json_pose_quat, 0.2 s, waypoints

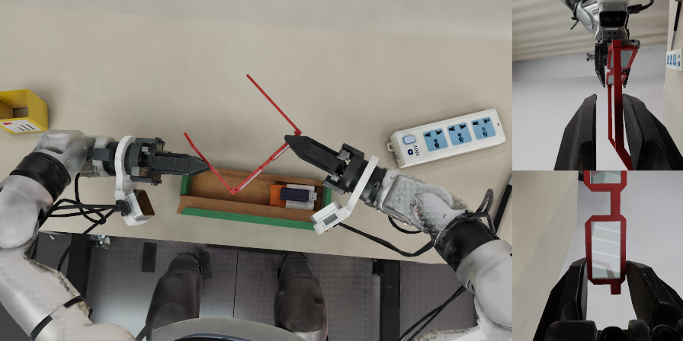R 309 -37 180, 37 93 -9, -16 16 97, 27. L 259 81 164, 3 -98 20, 18 -19 -97, 18. Camera 132 -12 852, 19 3 -98, 14 -99 0
{"right": {"position": [0.309, -0.037, 0.180], "rotation": [0.195, 0.061, 0.737, 0.644], "gripper": 0.027}, "left": {"position": [0.259, 0.081, 0.164], "rotation": [0.077, 0.046, 0.632, -0.769], "gripper": 0.018}}

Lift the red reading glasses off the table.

{"right": {"position": [0.308, -0.040, 0.180], "rotation": [0.192, 0.061, 0.739, 0.643], "gripper": 0.015}, "left": {"position": [0.256, 0.115, 0.153], "rotation": [0.072, 0.037, 0.644, -0.761], "gripper": 0.019}}
